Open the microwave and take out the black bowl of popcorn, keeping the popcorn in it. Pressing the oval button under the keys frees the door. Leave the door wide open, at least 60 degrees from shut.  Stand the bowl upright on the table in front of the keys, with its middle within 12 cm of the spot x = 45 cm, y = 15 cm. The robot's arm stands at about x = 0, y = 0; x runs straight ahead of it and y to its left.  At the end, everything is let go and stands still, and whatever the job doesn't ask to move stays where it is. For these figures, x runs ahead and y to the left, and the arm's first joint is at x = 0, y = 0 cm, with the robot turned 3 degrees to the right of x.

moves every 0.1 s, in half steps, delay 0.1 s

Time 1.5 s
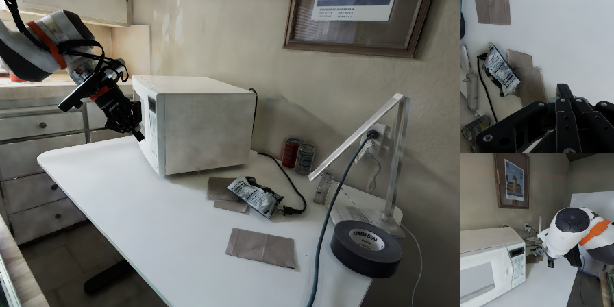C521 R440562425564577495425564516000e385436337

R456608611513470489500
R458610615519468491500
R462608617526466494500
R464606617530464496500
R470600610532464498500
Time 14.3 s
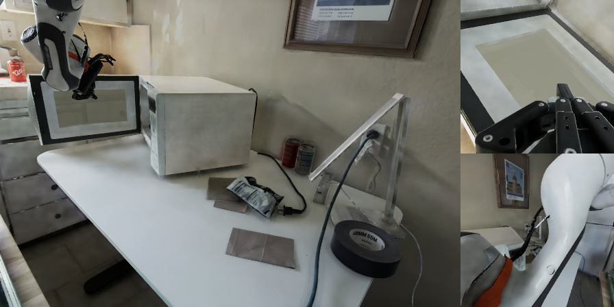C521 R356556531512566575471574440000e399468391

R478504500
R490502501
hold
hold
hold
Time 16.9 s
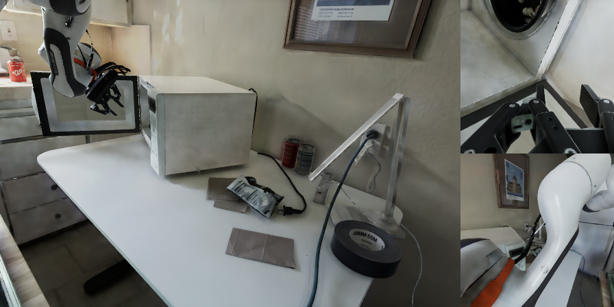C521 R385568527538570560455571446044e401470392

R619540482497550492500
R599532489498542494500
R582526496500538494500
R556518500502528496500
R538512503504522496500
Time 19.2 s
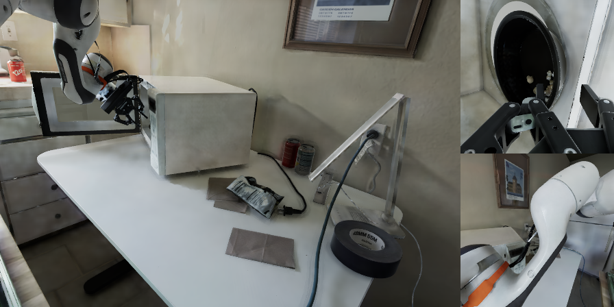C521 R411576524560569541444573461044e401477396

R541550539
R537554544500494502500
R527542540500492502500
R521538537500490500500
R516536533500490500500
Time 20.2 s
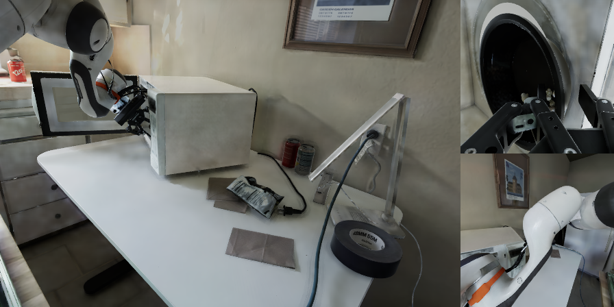C521 R420589529560570539441572463036e403488401

R499500516500490498469
R501502512500492498478
R502502506500494500488
R500488502500496500491
R496472496500498500491
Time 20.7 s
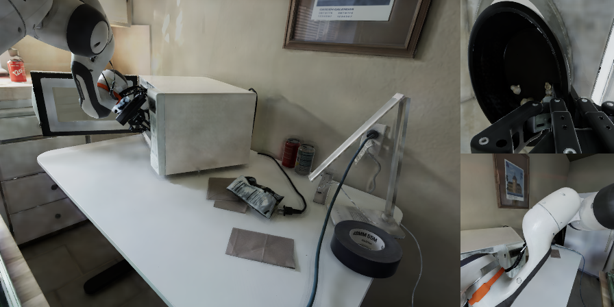C521 R419589531559569542444572460009e403489401

R491458493500500500491
R487446489
R487452487
R489464483
R492478476
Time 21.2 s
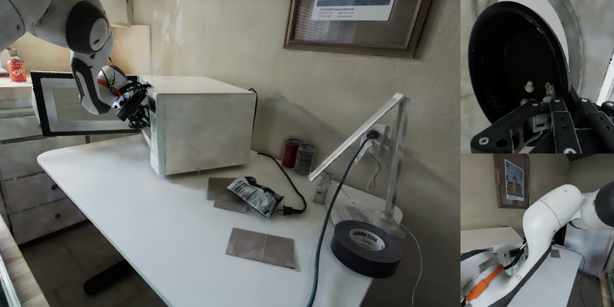C521 R418584533559568544445573460009e403487401

R494486474
R494490472496504502491
R496490472496504502491
R498492476
R501494482
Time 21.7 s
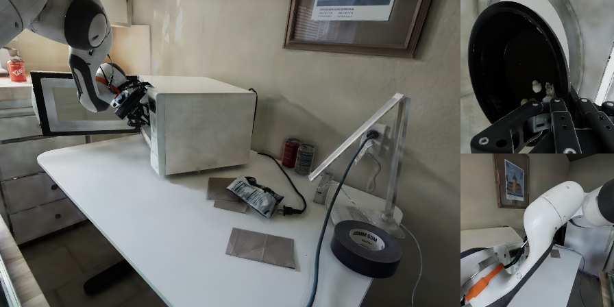C521 R417582532559569543444573460009e403485400

R503498490
R504502496
R502504500
R500504502
R498502504
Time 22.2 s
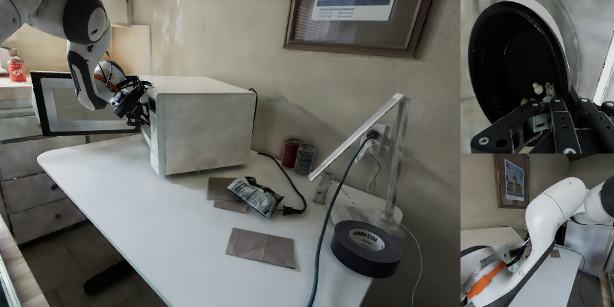C521 R418581530559569542444572460009e403483399

R498502506
R498502506
R500502506
R500502506
R500502506
R500502506
R500502506
R500502506
R500502506
R500502506
R500502506
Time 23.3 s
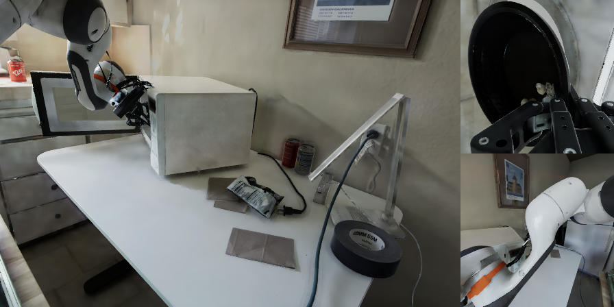C521 R418581530559569542443572460009e404483399

R498502504
R498502504
hold
hold
hold
hold
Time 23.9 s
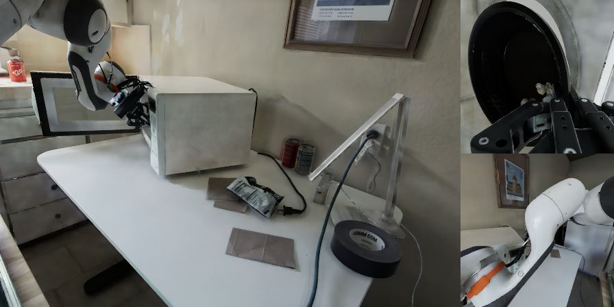C521 R418582530559569542443572460009e403484399

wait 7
R495500492
R487498485500496498491
R465498464500492498491
R446496442500488498491
R426490415500484500491
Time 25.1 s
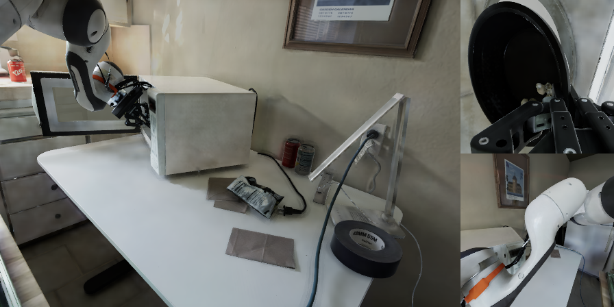C521 R415582530558569543444572459009e403483399

R414482394500480500491
R411474378500480498491
R413472368502478498491
R418474357500480498491
R423476349500480500491
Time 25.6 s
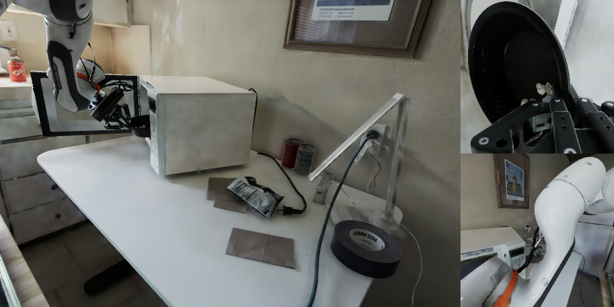C521 R397583517552570549449572452009e399472393

R435478338500484500491
R444478330500484500491
R461480318498488500491
R475480311498490500491
R492482306498494500491
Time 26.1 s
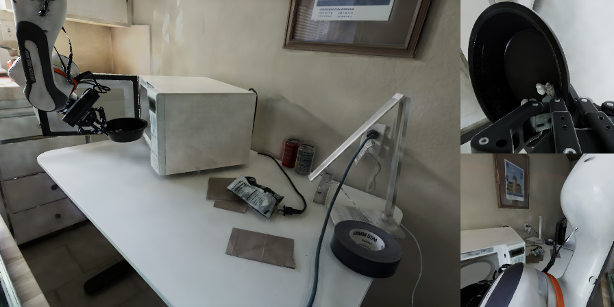C521 R382583494546571553454571446009e395458383

R504484305498496502491
R524490306
R539494311500500502491
R560500319500502502491
R574506326498504502491
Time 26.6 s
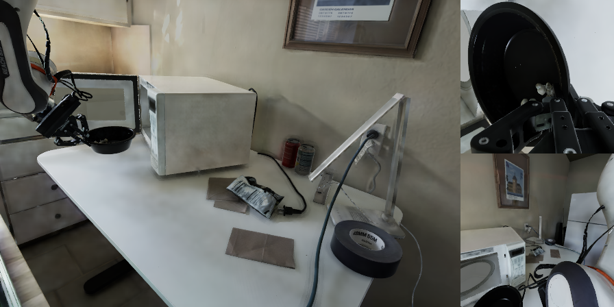C521 R381584465544573553454569444009e392447368

R589510337498506502491
R598514347498506502491
R600516353498506504491
R598518355498508504491
R593522361498508504491
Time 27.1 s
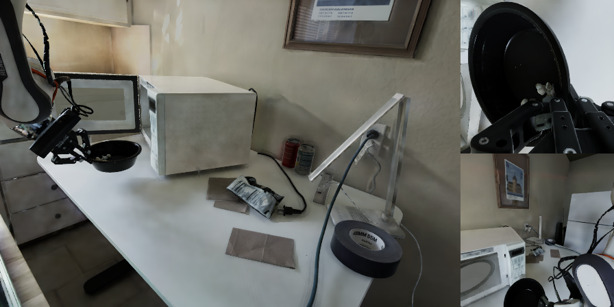C521 R395589441544574551452567444009e393441358

R587526368498508504491
R567534397498506504491
R551542426
R535540453
R526542468
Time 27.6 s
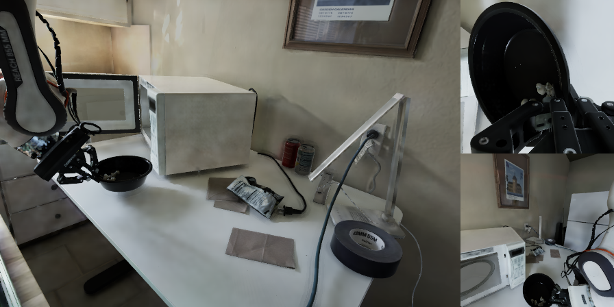C521 R407596425545575549450566445009e395440355

R518536475
R515530479
R513520485
R513512487
R513508485
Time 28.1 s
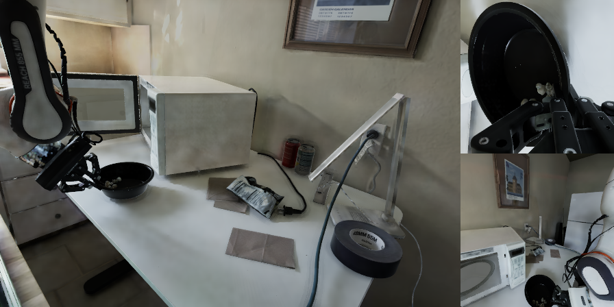C521 R409600423545575549449566444009e398442360

R513506485
R513506483
R513506483
R511506483
R509504485
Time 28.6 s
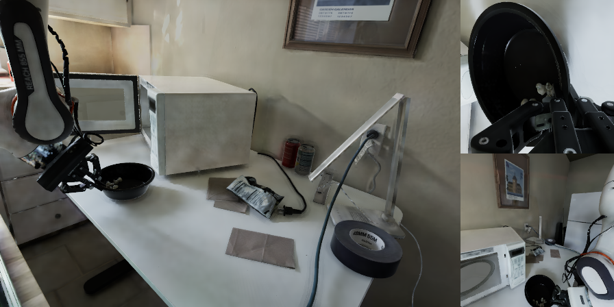C521 R409601423544575549449566445009e398443360

R505502488
R501498492
R500498496
R498498496
R498498496
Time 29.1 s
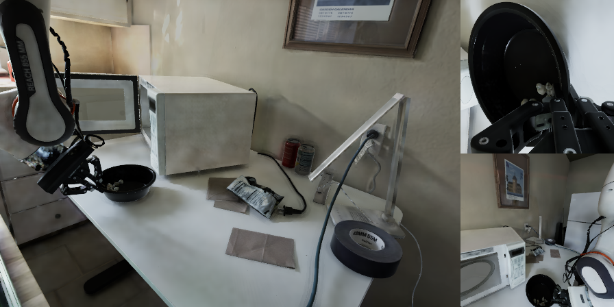C521 R411602422545576548448566445009e399443360

R498498496
R498496498
R498496498
R498496498
R498496498
R498496500
R498496502
R496496504
R496496504
R496496504
R496496504
R496498504
R496498502
hold
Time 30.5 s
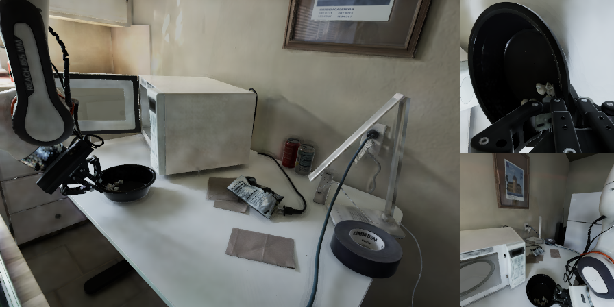C521 R411601421545575548448566445009e398443360

hold
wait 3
R500500500500500500535
R500500500500500500535
R500500500500500500534
R500502500500500500525
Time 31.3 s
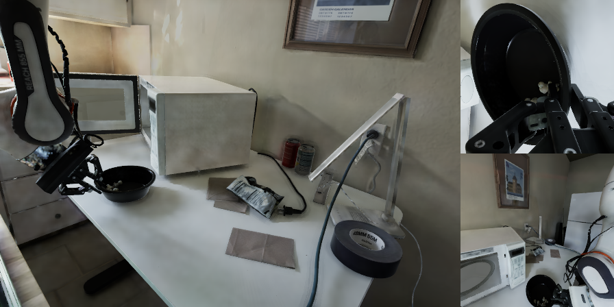C521 R410601421545575548448566445023e398443360

R500502500500500500516
R500502500500500500507
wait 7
R493488490
R485472481
R476458474
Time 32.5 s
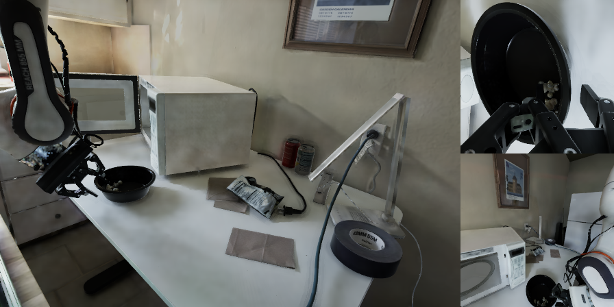C521 R410601421544576548448566445044e398442359

R472442468
R478418471
R486398475
R497388482502496494500
R505384488502496494500
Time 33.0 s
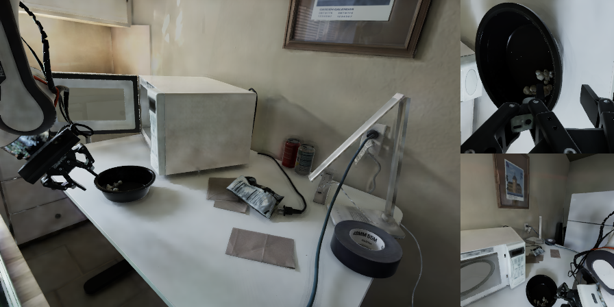C521 R404592417543577547446564445044e392438346

R507404489501496492500
R511426489502496494500
R513454487500496494500
R511476487498496494500
R511490489
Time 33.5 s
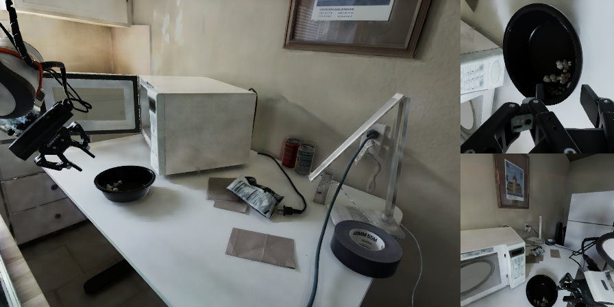C521 R404578417544575549447566447044e385435326

R510496493
R510498495
R508498495
R508498495
R508498497
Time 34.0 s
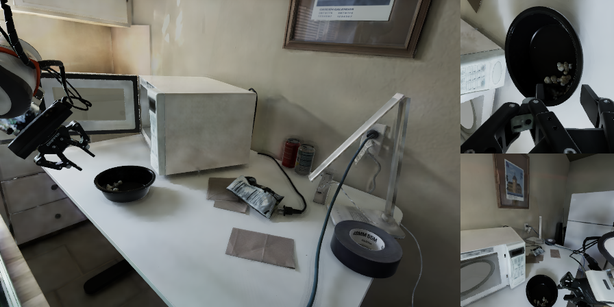C521 R404578416545575549449566445044e384435324

R508498497
R506498498
hold
hold
hold
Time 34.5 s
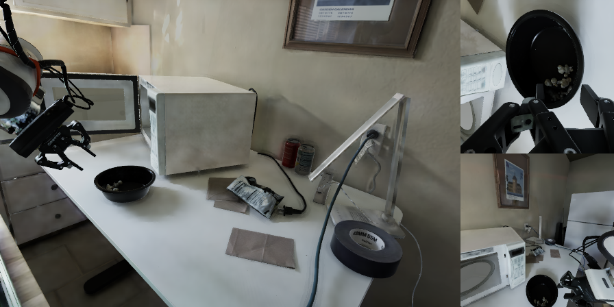C521 R405577416545575548449566445044e384435323

hold
hold
hold
hold
hold
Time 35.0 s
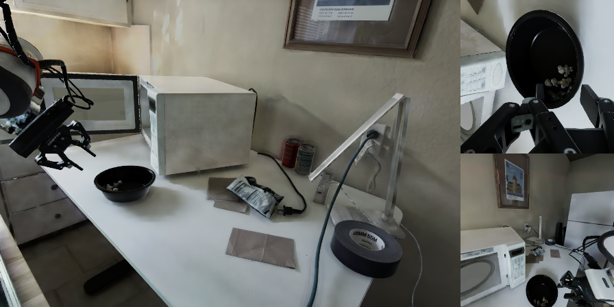C521 R405577416545575548449566445044e384435323

hold
hold
hold
hold
hold
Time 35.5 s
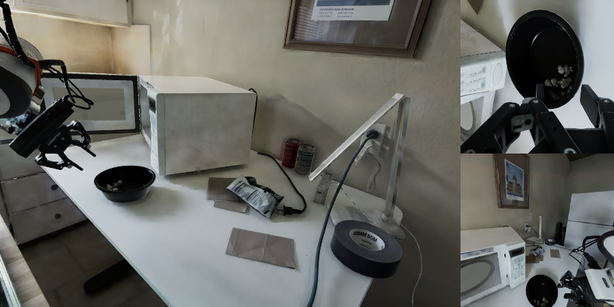C521 R405577416545575548449566445044e384435323

hold
hold
